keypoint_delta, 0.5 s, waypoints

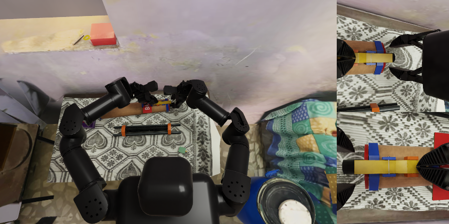R 28 1089 474, -34 94 -4, -12 0 99, 51. L -88 1033 458, 50 86 6, 12 0 -99, 0. Camera 1153, -1 94 35, 100 1 0

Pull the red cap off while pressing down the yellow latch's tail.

R495520498495500540505500459 L500506500500500501500500501
